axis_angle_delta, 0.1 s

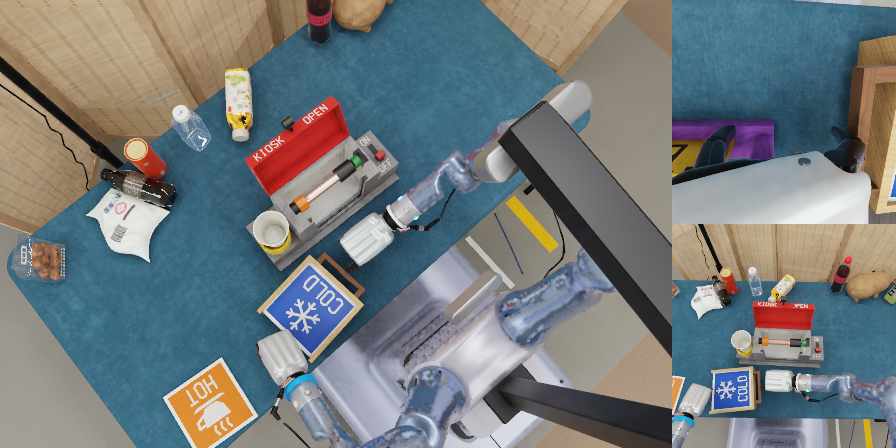R 309 7 35, 0 7 -100, -4 100 7, 96, tips 0 46 131, 0 159 137, -11 89 83, -29 88 79, -49 93 78. L 257 291 31, -1 -4 -100, 97 -22 0, 2, tips 7 80 130, 10 109 135, 16 85 84, 33 86 78, 51 92 73. Camera 204 194 1292, 16 -15 -98, -66 -75 1

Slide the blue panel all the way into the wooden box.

right position: 0.0 0.0 0.0; rotation: -0.08 -0.43 0.90 0.1; gripper: 10.1; thumb: 0.0 0.1 0.0; index: 0.0 -0.1 0.0; ring: 0.0 0.0 0.0
left position: 0.1 -1.3 0.0; rotation: -0.69 0.47 -0.55 0.4; gripper: 0.0; thumb: 0.0 0.0 0.0; index: 0.0 0.0 0.0; ring: 0.0 0.0 0.0; little: 0.0 0.0 0.0
